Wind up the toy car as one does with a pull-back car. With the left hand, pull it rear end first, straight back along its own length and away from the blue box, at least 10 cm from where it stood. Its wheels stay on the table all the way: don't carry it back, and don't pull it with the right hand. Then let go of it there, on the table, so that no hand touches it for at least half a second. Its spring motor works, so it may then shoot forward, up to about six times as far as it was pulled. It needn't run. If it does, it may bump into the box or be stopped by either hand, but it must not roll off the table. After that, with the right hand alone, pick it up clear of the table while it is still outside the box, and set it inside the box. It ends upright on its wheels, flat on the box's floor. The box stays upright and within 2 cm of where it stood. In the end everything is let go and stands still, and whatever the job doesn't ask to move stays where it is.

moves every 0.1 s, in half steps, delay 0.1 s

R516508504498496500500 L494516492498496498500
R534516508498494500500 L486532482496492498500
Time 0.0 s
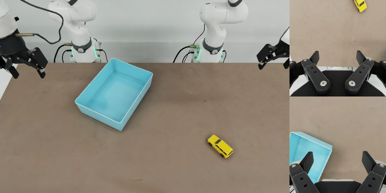C554 R410637367508599491401508506088e406591491 L613640384500599510400500496088e609590494

R558528516496490498500 L476554470494484496500
R576538522494486498500 L466572460492480494500
R588542530492484498500 L458582456492478494500
R590540538492482498500 L456586456492478492500
R590538544492482498500 L458584456492476492500
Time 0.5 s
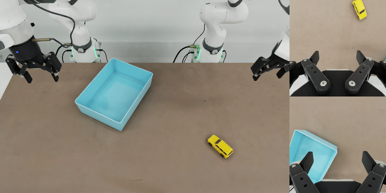C554 R421642367509599491400509499088e407590492 L609649378500600507401501487088e609591493

R586536546490484498500 L460582456490476492500
R586536544490484498500 L462580454490476490500
R584536544490484496500 L464578454490478490500
R584536544490484496500 L462578454490478490500
R584536542492484496500 L462578454488478492500
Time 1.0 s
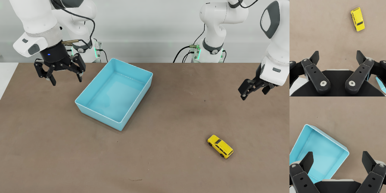C554 R438649372510599488401508488088e409589498 L601665370502600502404503472088e607592488

R586536542492484496500 L462580454488476492500
R588536540492484496500 L464580454488476492500
R588536540490484496500 L464580456490476492500
R586536540490484496500 L464578454488478492500
R586534540490484496500 L464580454488478492500
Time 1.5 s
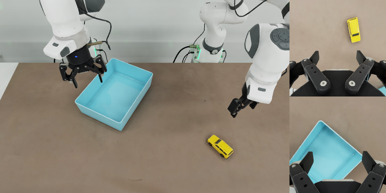C554 R454657376511598486403508477088e411588501 L594680361505600496409503458088e605595482

R584534542490484496500 L464580454488478494500
R582532540490486496500 L464580456488476494500
R582534540490486496500 L466580456488478494500
R582534538490486496500 L470576460488478494500
R582534538492486496500 L474572464490480494500
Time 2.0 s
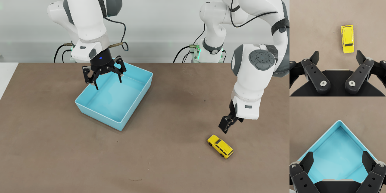C554 R471664381514597483406508466088e413588502 L588695354507599491416501445088e602599474

R582534536492486498500 L480562470490484494500
R582536532492486498500 L484556474490486496500
R584538528490488498500 L490544478492490496500
R584542524490488500500 L494538484494494496500
R582546522490488500500 L500528488496496494500
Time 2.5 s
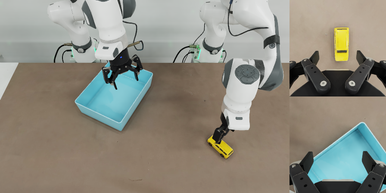C554 R487670388518597481410508456088e415588502 L584706349509599488422499438088e600603469

R582546520490486502500 L502520490496498494500
R582546518490486502500 L502510492496498496500
R582546516488486502500 L500504492
R582546516488486502500 L500500494
R582548516488486500500 L500500494
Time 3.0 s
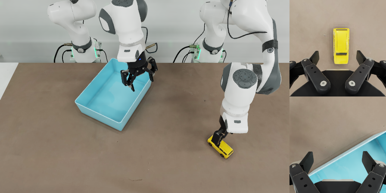C554 R501678392519596479415505448088e418590499 L584710349509599488422500437088e600604467

R582548516490488500500 L500500496
R580548516490488500500 L500500496
R556534510492492500500
R552530506492492500500
R546524502492492500500
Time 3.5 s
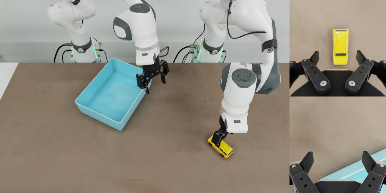C554 R516687396521595476420502440088e423592493 L584709348510599487423499437088e600604467

R540518498494494500500
R540520498494496498500
R538518496
R536516496
R532512496
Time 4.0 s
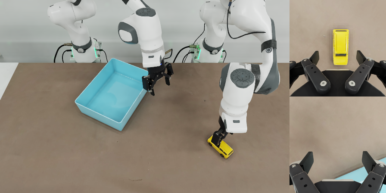C554 R521692398521594475423500437088e425593490 L584710348511599487423500437088e599604467

R528510494
R526508492
R524510492
R522508492
R520508492
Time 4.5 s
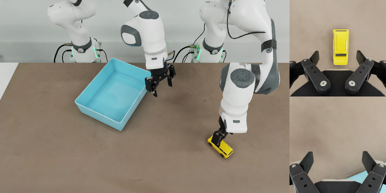C554 R524695398521594475423500437088e427595488 L584710348511599487423500437088e599604467

R518508490
R516504490
R514502490
R514498490
R512496490
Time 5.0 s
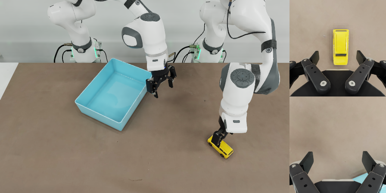C554 R525697398521594475423501437088e427595487 L584710348511599487423500437088e599604467

R512496490
R512496492
R510498494
R508498496
R504500498
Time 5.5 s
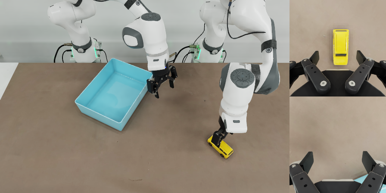C554 R526697397522594474422500437088e428596486 L584710348511599487423500437088e599604467

hold
hold
hold
hold
R516508504500500502460 L502520498
R532516510500500502460 L504538494
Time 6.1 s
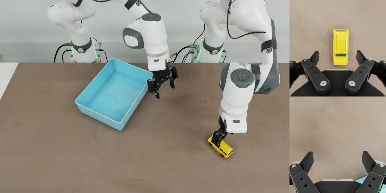C554 R526697397522594473422500437088e428596486 L584710348511599487423500437088e599605467

R550534514500500500460 L506552492
R564550518502500500460 L508560490
R562566514502500500469 L508556488
R556574506502500500475 L508548486
R536556498502500500489 L508532488
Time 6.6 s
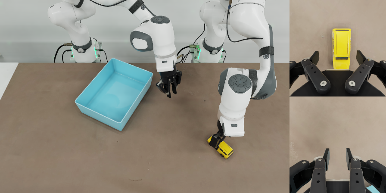C554 R534702401521594473422500437033e432599483 L584716348510599487422500437088e599606465

R524554492 L508522488
R514546490 L508516490
R508536492 L506512490
R506534494 L506510490
R504532496 L506510490
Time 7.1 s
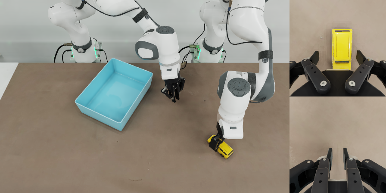C554 R540714401522594475422501437023e437604477 L585720348510599487422500437088e599607463

R502528494 L506510490
R500522494 L506510490
R500518492 L506508492
R498516492 L504506492
R498516492 L502502492
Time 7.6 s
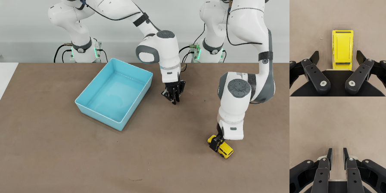C554 R541718402522594475422501437023e439606475 L585721347510599487422500437088e599608463

R498514494 L500498494
R498514494 L498496494
R498514494 L498496496
R498510494
R498506492
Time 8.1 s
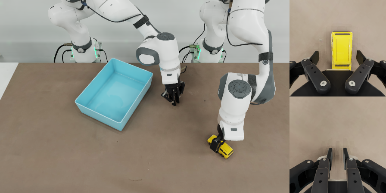C554 R541721402522594475422501437023e440607475 L586721346510598486422499437088e599608462

R496504492
R496502492
R496500492
R496500494
R498500494
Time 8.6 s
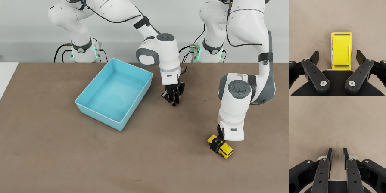C554 R541722401522594474422501437023e440607474 L586721346510598486423499437088e599608462

hold
hold
hold
hold
L498500502500500500460
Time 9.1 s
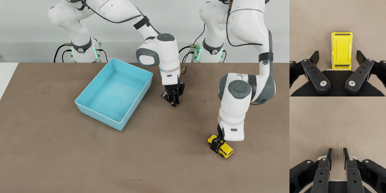C554 R541721401521594474422500437023e440607474 L586721346511599487423500437088e599608462

L498500502500500500460
L498500502500500500460
L498500502500500500460
L500502504502500498460
L504504504502500498460
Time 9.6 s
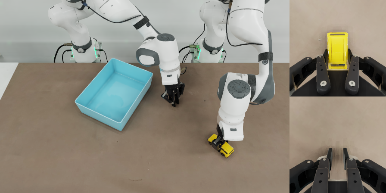C554 R541721401521594474422500437023e440607474 L585721346510598486423499437047e599608462

L504504504502500498460
L506504504502500500460
L506504504
L506504504
L506504504
L506504504
L506504504
L506504504
L504504504
L504504502
L516512488500500500490
L528520474
L544520454
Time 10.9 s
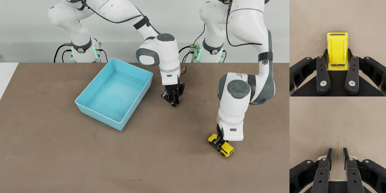C554 R541722401521594474422500437023e440607474 L585721346511598486423500437047e599609462

L556520436
L562520428
L560520428
L544520442
L536520450
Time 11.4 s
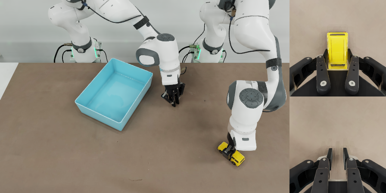C554 R541722401521594474422500437023e440607474 L595721335512598485423500436047e601614456

L526520460
L522520464
L516520470
L512520472
L510520476
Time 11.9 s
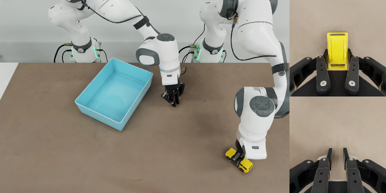C554 R541721401521594474422500437023e440607474 L601721329513598486423501436047e603619452

L508520476
L506520478
L506520480
L504520480
L502520482
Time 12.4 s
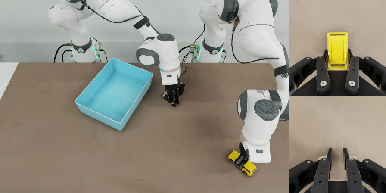C554 R541721401521594474422500437023e440607474 L603721327513598486423501436047e603622450

L500520484
L498520488
L496520490
L494520492
L494520492
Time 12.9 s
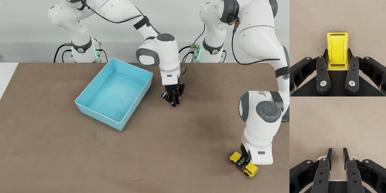C554 R541722401521594474422500437023e440607474 L604721325513598486423502436047e604623449

L494520492
L494520492
L494520492
L494520492
L494520492
L494520492
L494520492
L494520492
L494520492
L496510494500502504540
L498498498500502504540
L498496498500502504540
L494492492498504504534
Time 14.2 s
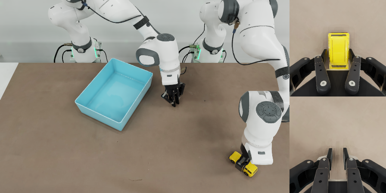C554 R541721401521594474422500437023e440607474 L605722326514598488423503436061e604623449

L484442500494504506520
L478394512492504506508
L480358536492504506500
L484334560494504506500
L482370558494504506500
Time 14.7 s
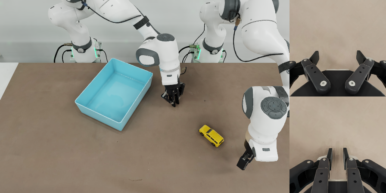C554 R541722401521594474422500437023e440607474 L607716328515598489424504435088e604620451

L484380574494506506500
L488390584494506506500
L494388598496506506500
L500378610494504506500
L496402586494504506500
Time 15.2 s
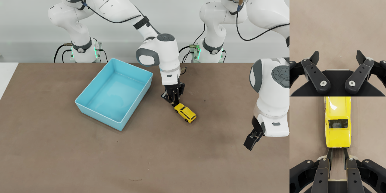C554 R541722401521594474422500437023e440607474 L609693341515598489424504435088e605606465

L490434558492506506500
L482466532494506506500
L478488512494506506500
L478496500494506506500
L478492496492506506500
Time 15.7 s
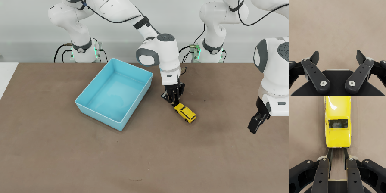C554 R541722401521594474422500437023e440607474 L610684350514598490424504435088e606598476

L478488494492504506500
L482486496494504504500
L486488502
L490490502
L496496502
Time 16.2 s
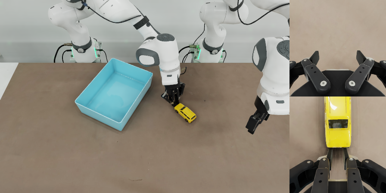C554 R541722401521594474422500437023e440607474 L608683349512598486422501437088e606598477

hold
L502504500
L502504498
L502504498
L502502496
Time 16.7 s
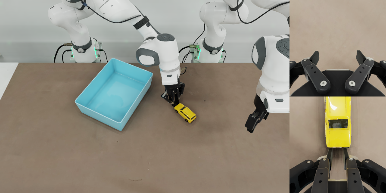C554 R541722401521594474422500437023e440607474 L607682350512598486422500437088e606597477

L502500496
L502500496
L502500496
L502500496
L502500496
L502500496
R500500500500498500540 L502500496
R500500500500498500540 L502500496
R510498486500496500540 L502500496
R518498474500494500540 L502500496
